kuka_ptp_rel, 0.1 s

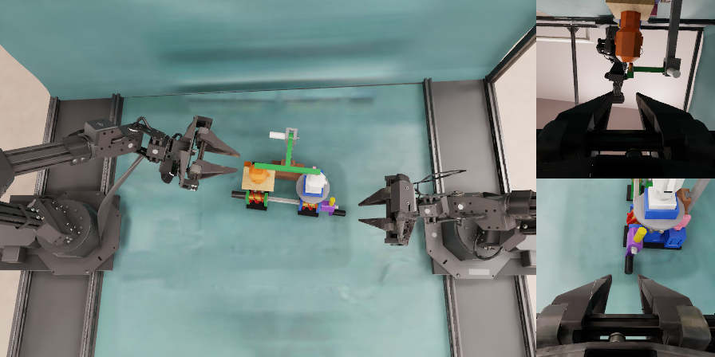R joints -17 -25 80 -34 -21 25, 42 -211 82, 5 80 -60, 100 -7 -1, 31. L joints 39 -8 49 73 -48 130, 122 83 199, -15 -95 -27, 99 -14 -5, 27. Camera -159 -6 1039, 28 2 -96, 1 -100 -1

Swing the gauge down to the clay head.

R: GRIP(31.1)
L: PTP_REL {A1 -0.06, A2 0.04, A3 -0.05, A4 -0.04, A5 0.06, A6 -0.02}
L: GRIP(27.6)
